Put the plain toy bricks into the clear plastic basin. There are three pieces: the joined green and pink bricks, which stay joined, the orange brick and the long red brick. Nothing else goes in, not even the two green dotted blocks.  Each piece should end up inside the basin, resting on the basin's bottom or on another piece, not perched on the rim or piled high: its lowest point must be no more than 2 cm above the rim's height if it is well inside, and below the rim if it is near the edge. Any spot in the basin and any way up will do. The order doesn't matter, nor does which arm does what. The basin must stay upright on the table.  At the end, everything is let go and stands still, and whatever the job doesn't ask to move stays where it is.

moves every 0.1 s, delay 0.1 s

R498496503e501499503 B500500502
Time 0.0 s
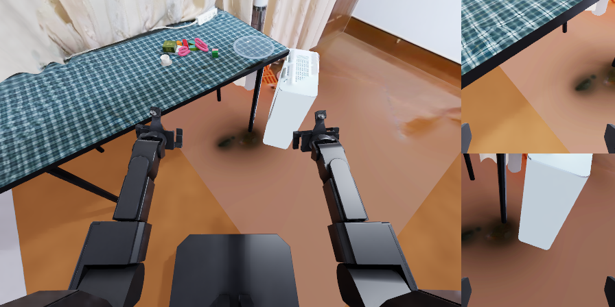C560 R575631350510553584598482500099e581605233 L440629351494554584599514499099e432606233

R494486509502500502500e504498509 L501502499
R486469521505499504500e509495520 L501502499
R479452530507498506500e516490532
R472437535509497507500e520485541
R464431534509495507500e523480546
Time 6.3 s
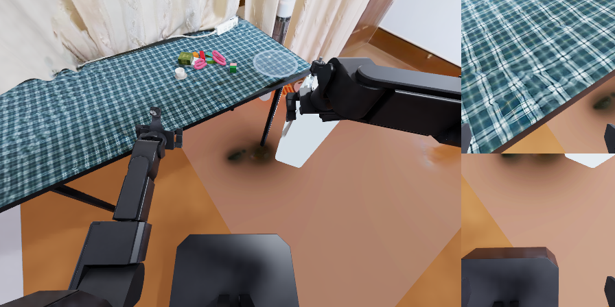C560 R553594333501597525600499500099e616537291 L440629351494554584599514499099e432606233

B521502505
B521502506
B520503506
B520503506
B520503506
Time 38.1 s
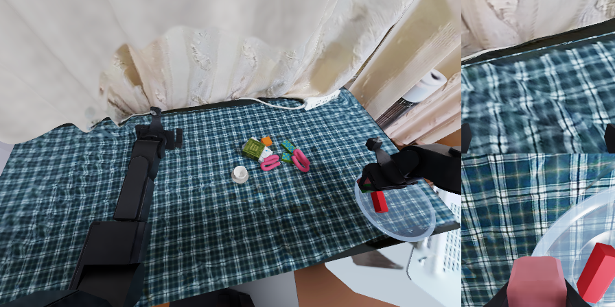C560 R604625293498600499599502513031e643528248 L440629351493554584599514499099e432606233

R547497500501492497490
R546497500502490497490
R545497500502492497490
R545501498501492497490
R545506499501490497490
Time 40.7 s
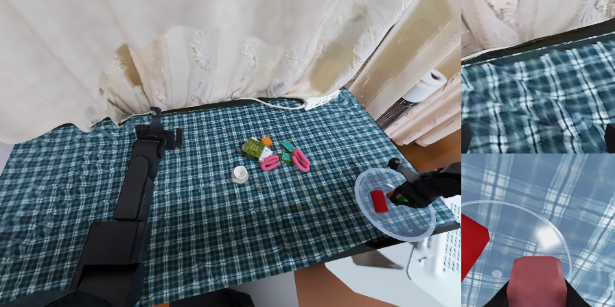C560 R635640289501600500588500548031e644527247 L440629351493554584599514499099e432606233

hold
hold
R500499501500500500520
R500499501500500500520
R500499501501500500516
hold
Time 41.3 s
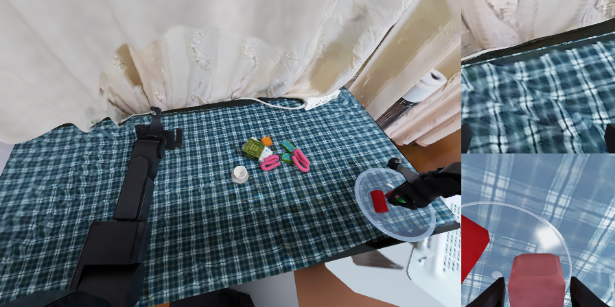C560 R635640289501600500588499548048e644528247 L440629351493554584599514499099e432606233

hold
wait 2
R499492503
R498484506
R495467508501495501500
R494452509502490501500
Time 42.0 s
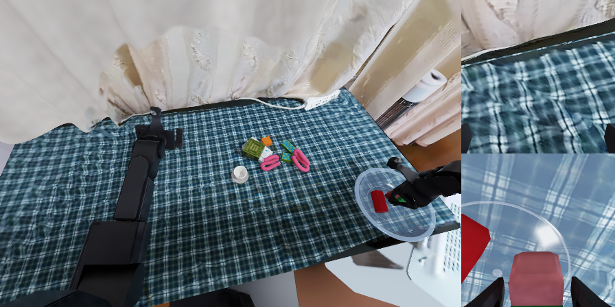C560 R634638289501600498587500549049e644527246 L440629351493554584599514499099e432606233

R484453516503486500500
R468462523503483501500
R455479526502482503500
R454489527503483503500
R457496524502485502500
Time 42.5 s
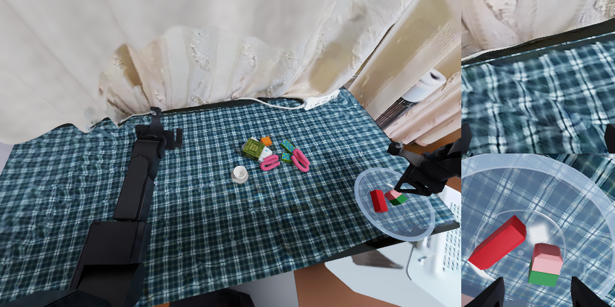C560 R625623295503600498572499569049e645521244 L440629351494554584599514499099e432606233

R460494522501486502500
R461493523502486502500
R462494524503486502500
R461494522502486502500
R462494522501486502500
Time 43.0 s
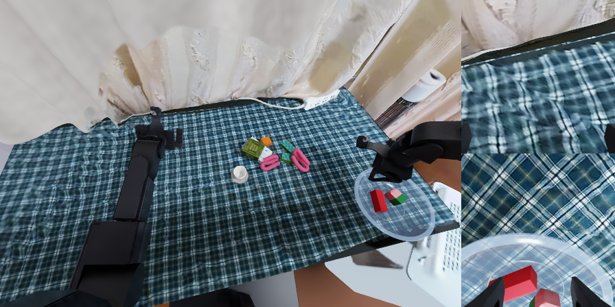C560 R609622304502600499554500584049e641527254 L440629351493554584599514499099e432606233

R462493523502486502500
R463494523502486501500
R465494521501486501500
R465495522501487501500
R468496522501487500500
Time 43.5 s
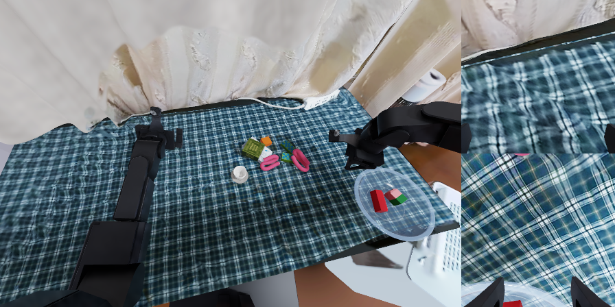C560 R591621313500600499531501595049e636532265 L440629351493554584599514499099e432606233

R469498521501487500500
R470497521501488500500
R470497521501488500500
R469497522501487500500
R469497522501488500500
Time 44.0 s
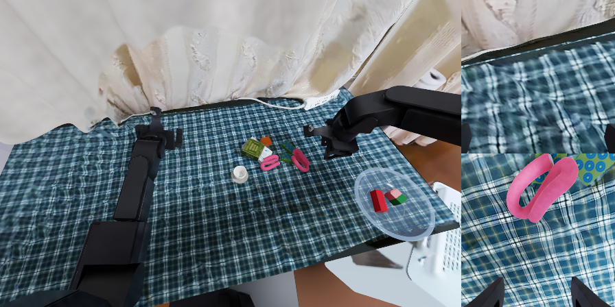C560 R575620322500600499508501600049e627536279 L440629351493554584599514499099e432606233

R469497522501488500500
R470497522500488500500
R470497522500488500500
R470497523501488500500
R469497522501488500500
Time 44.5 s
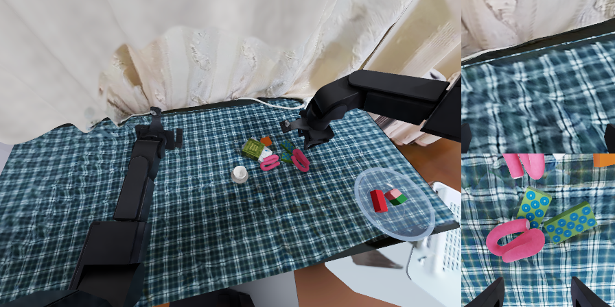C560 R559619330500600499484501599049e614537292 L440629351494554584599514499099e432606233

R470497521501489499500
R469496521501488499500
R469496522501488500500
R470496522501489500500
R476504518500489500500
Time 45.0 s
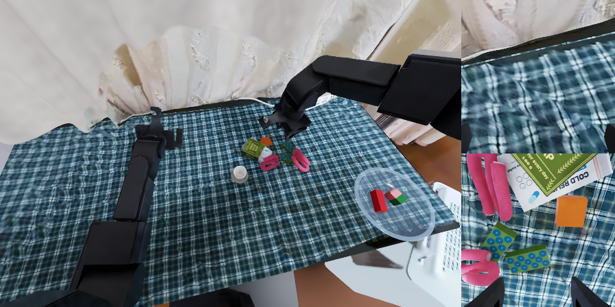C560 R544618339501600500461500592049e599537303 L440629351494554584599514499099e432606233

R482511513500489500500
R486512509500492500500
R489508505500495501500
R493510501499497501500
R497511499e493500503
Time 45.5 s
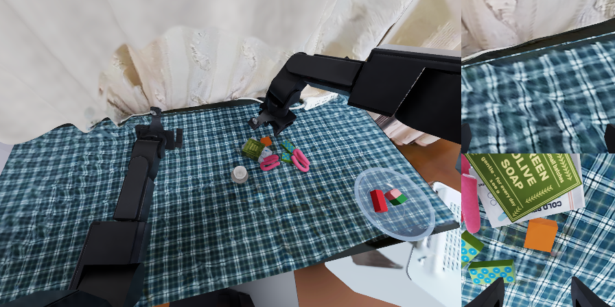C560 R536622344501600501445500584049e588539308 L440629351493554584599514499099e432606233

R498510499499499500500e494499503
R500509499
R498504502
R499506500
R500507499
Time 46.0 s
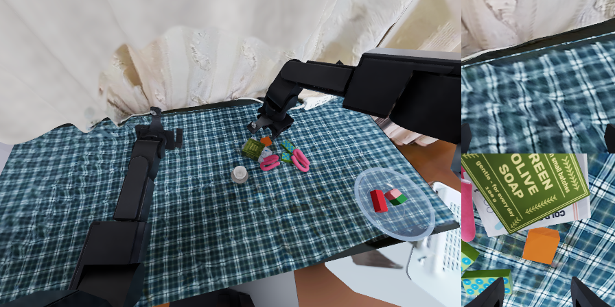C560 R536626344501600500444500583049e586539308 L440629351493554584599514499099e432606233

R500509498
R500507497
R499505498e497498501
R499502499
hold
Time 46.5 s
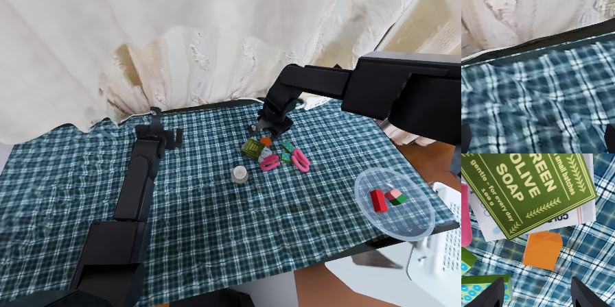C560 R536629343502600500444501583049e585540308 L440629351493554584599514499099e432606233

R497497502
R497497502
R497497502
R498498501
hold
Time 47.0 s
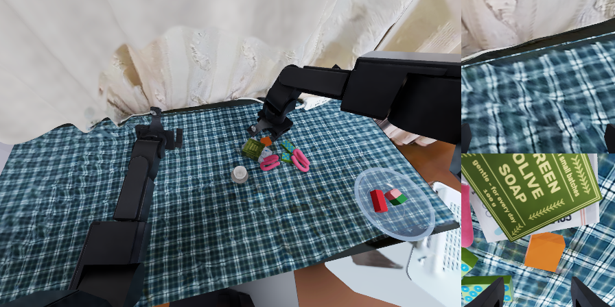C560 R536629343502600500444501583049e585540309 L440629351493554584599514499099e432606233

hold
hold
R501504502500506501500
R502507504500512501500
R505510505500515500500
R505515501499515500500
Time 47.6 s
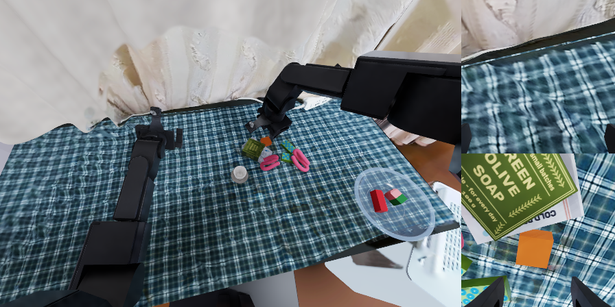C560 R535629345500600501453499588049e585541308 L440629351493554584599514499099e432606233

R505520498499509500500
R503521497499503500500
R502517497
R501514497
R502514498
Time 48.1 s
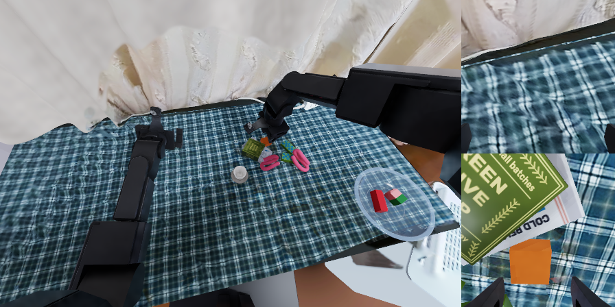C560 R536635346499600501462499593049e584545307 L440629351493554584599514499099e432606233

R504515497
R504514495
R504513495
R504513496
R503512495
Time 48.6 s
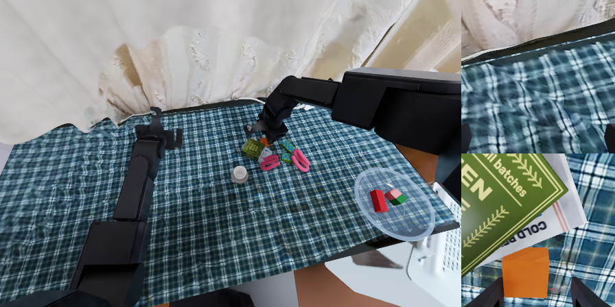C560 R536638346499600501463499593049e582546308 L440629351493554584599514499099e432606233

R503511495
R503509496
R504508496
R503507496
R503507495
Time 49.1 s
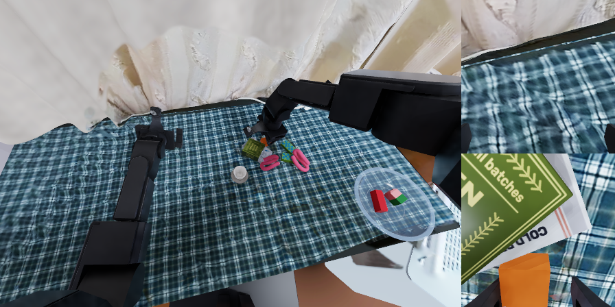C560 R536640346499600501463499593049e581547308 L440629351493554584599514499099e432606233

R503507495
R503507495
R502504496
R501502499
hold
hold
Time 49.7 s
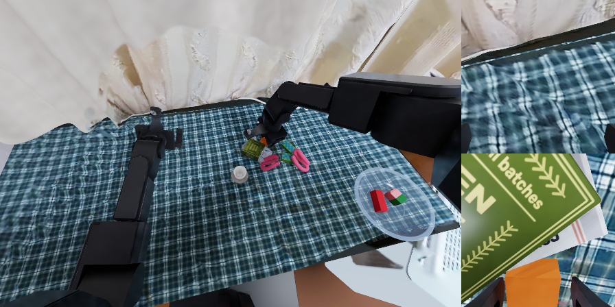C560 R537642345500600500462500593049e581548307 L440629351493554584599514499099e432606233

hold
hold
R500500500500500500466
R501499500500500500466
R501499500500500500479
R500499500500500500487
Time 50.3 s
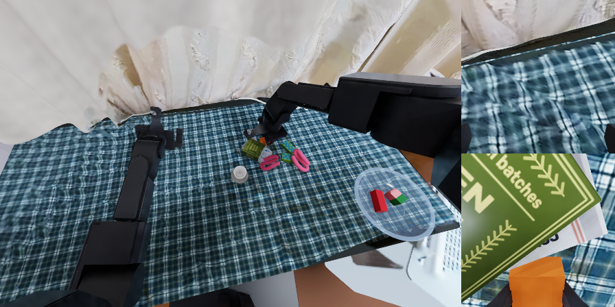C560 R537642345500600501462500593029e581548307 L440629351493554584599514499099e432606233

R500499500500500500487
R500500499500500500487
R503492502
R505484505
R504465506
R502446507
R511439502502500502490
R519442492502500502490
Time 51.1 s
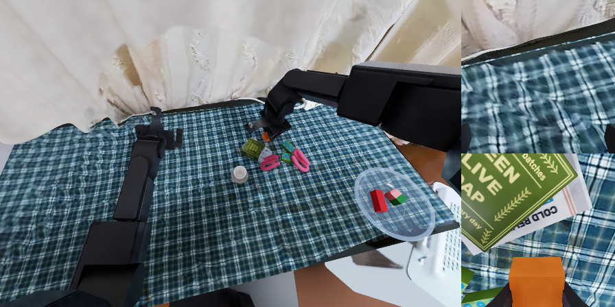C560 R538630345502600499463502593029e586543307 L440629351493554584599514499099e432606233

R528466482
R530485479502498502490
R529494477
R520497482
R520498483
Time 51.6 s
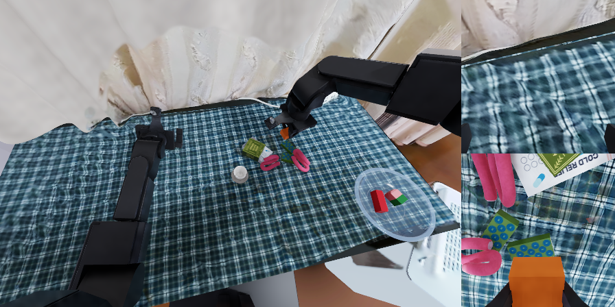C560 R551619337502600500462500593029e604536300 L440629351493554584599514499099e432606233

R523498481
R532499476
R525499482
R522498483e521493484
R523497482e523491481
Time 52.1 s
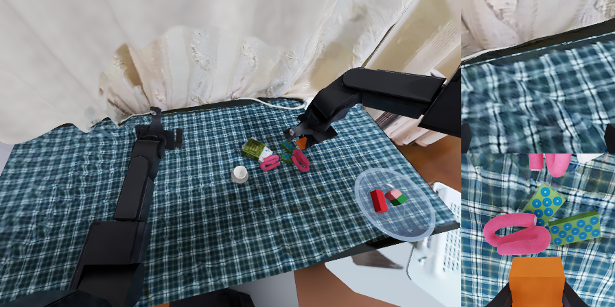C560 R562620329501600500463500593029e615536292 L440629351493554584599514499099e432606233

R534498475
R526498483
R522500480
R524499479
R532499474
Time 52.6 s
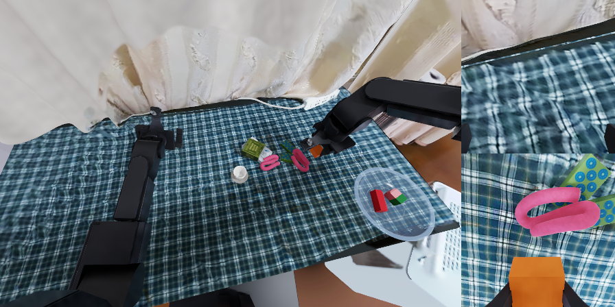C560 R573621320501600501462500592029e623533284 L440629351493554584599514499099e432606233

R526498483
R521497482
R523497481
R532498475
R525498482
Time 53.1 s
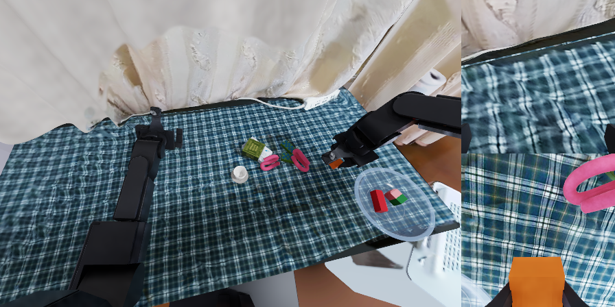C560 R586622311500600501462500592029e632531273 L440629351493554584599514499099e432606233

R521497482
R523497481
R532498475
R524498482
R521498482
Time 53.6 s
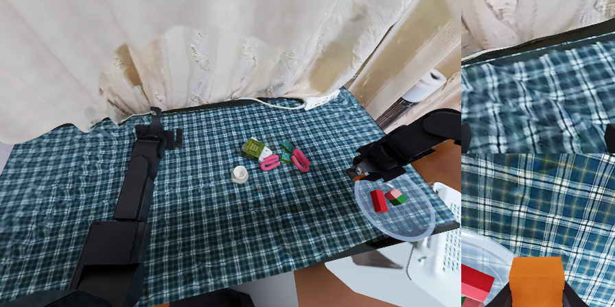C560 R599623302501600500462500593029e638527262 L440629351493554584599514499099e432606233

R523499480
R533499472
R525499478
R521499479
R523499479
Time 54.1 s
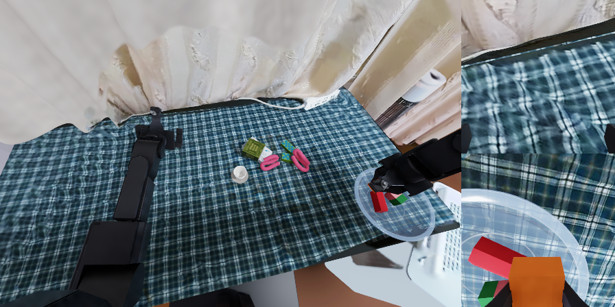C560 R610623294500600501462499593029e642522252 L440629351493554584599514499099e432606233

R532499471
R526499478
R522502479
R524504480
R534505471498502499490
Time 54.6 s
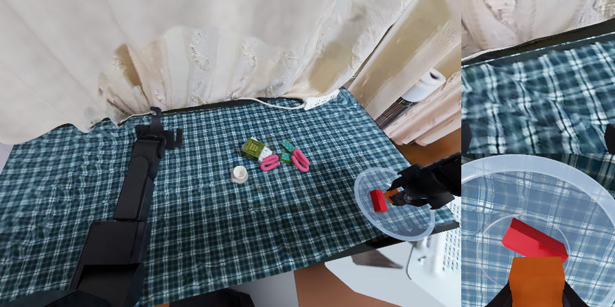C560 R621625286499600502460498592029e645519244 L440629351493554584599514499099e432606233

R528502478498503498490
R521511486499503498490
R513519491
R514522486
R510518490
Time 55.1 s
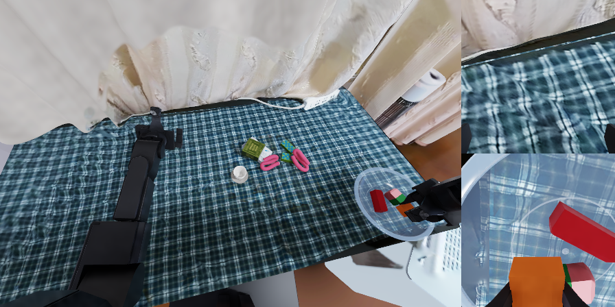C560 R630630277500600501463499593029e645517241 L440629351493554584599514499099e432606233

R504515497
R502513498
R501511498
R500509499
R501508500
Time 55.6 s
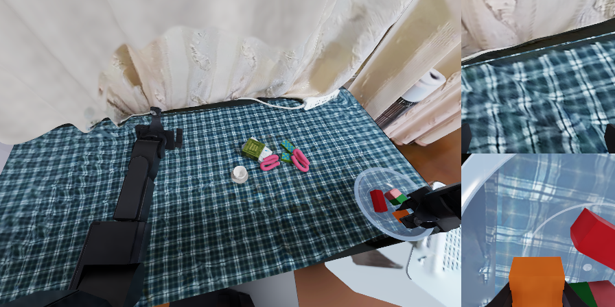C560 R631637275499600500463500593029e645521244 L440629351493554584599514499099e432606233

R501508500
R501508499
R500507499
R500504499
R500502500
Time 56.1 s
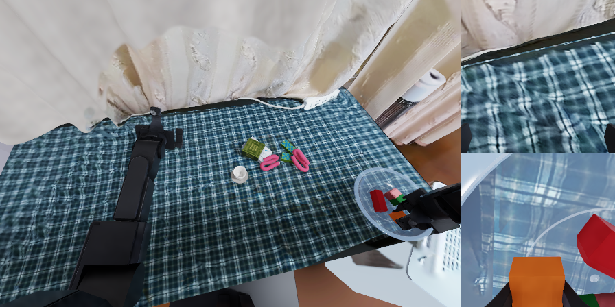C560 R631640275500600500462500593029e644523245 L440629351493554584599514499099e432606233

hold
hold
R501501500500500499519
R500500500500500500519
R499500500500500500515
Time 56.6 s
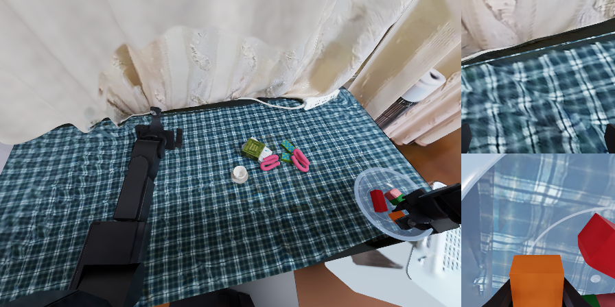C560 R631640275501600500462500593038e644523245 L440629351493554584599514499099e432606233

hold
R499492504
R498485507
R498466509
R496449509503500502500
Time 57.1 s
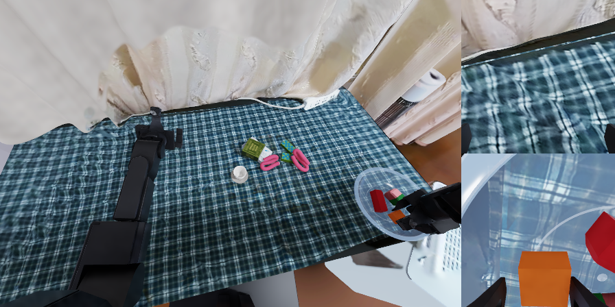C560 R632638274502600497462504592046e644522244 L440629351493554584599514499099e432606233

R500438503504500501500
R500437499504500500500
R496459503504499501500
R496481507504499501500
R498495504
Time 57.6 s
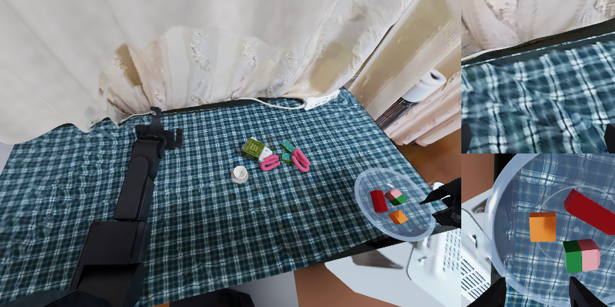C560 R632617274500600498464502593046e646510231 L440629351493554584599514499099e432606233

R498495504
R498495504
R498495504
R498496504
R500497503
R500498501
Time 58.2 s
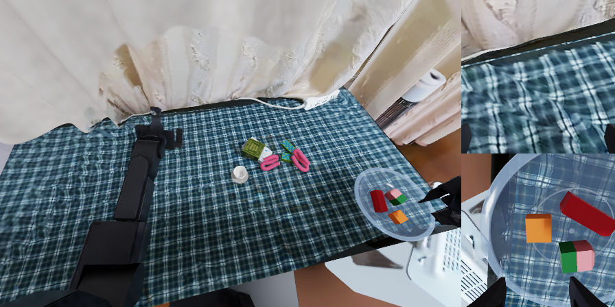C560 R631616274500600499463501593046e646510231 L440629351493554584599514499099e432606233

hold
hold
hold
hold
hold
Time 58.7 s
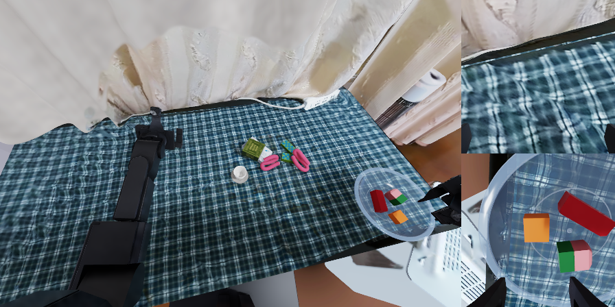C560 R631616275500600500462500593046e646510231 L440629351493554584599514499099e432606233

hold
hold
hold
hold
hold
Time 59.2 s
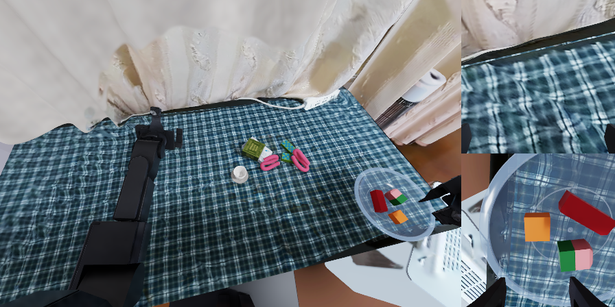C560 R631616275500600500463500593046e646509231 L440629351493554584599514499099e432606233

hold
hold
hold
hold
hold
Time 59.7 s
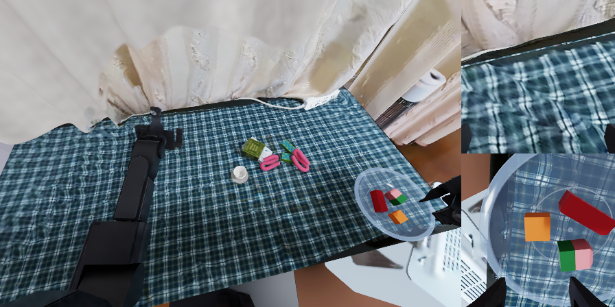C560 R631616275500600500463500593046e646509231 L440629351493554584599514499099e432606233

done
